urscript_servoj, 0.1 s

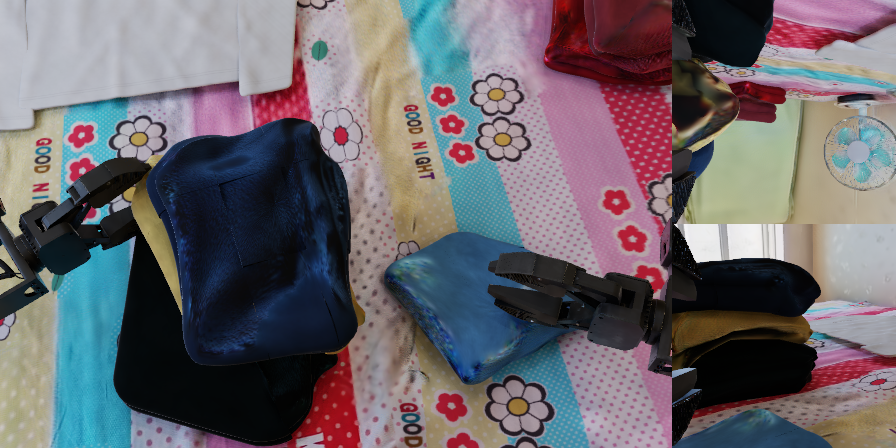R joints 4 -51 2 -89 -120 61 12, 397 -204 145, 44 87 -21, -10 -19 -98, 52. L joints -40 31 -11 -39 82 69 -38, 569 204 127, 55 -83 -8, 5 -7 100, 62. Camera 155 2 819, 44 -4 -90, -8 -100 0
servoj([0.0723, -0.8897, 0.0299, -1.5479, -2.0967, 1.0611, 0.2135]) # right
rq_move(95) # right
servoj([-0.6946, 0.5351, -0.1839, -0.6767, 1.4227, 1.2020, -0.6653]) # left
rq_move(63) # left

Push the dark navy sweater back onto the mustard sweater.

servoj([0.0181, -0.8534, 0.0776, -1.5379, -2.0735, 1.0628, 0.2051]) # right
rq_move(93) # right
rq_move(174) # left
